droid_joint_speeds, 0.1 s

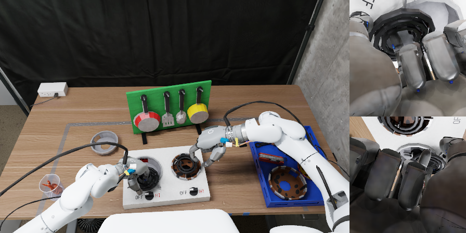R joints -30 -60 -28 -102 -8 45 46, 418 -110 177, -17 17 -97, -69 -73 -1, 18, tips -60 -149 230, -56 -174 230, -30 -144 134, -9 -147 130, 10 -154 122. L joints 59 58 25 -140 45 15 -51, 374 108 85, -16 4 -99, 97 -20 -16, 27, tips -61 150 223, -60 188 225, -30 153 127, -9 155 123, 10 161 115. Camera -88 3 1013, 66 -3 -75, -4 -100 0

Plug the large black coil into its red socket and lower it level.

[0.00, 0.00, 0.00, 0.00, 0.00, 0.00, 0.00, 0.79, 0.000, 0.000, 0.000, 0.000, 0.000, 0.000, 0.000, 0.000, 0.000, 0.000, 0.000, 0.000, 0.000, 0.000, 0.000, -0.01, 0.00, 0.00, 0.00, 0.00, 0.00, -0.01, 1.00, 0.000, 0.000, 0.000, 0.000, 0.000, 0.000, 0.000, 0.000, 0.000, 0.000, 0.000, 0.000, 0.000, 0.000, 0.000]
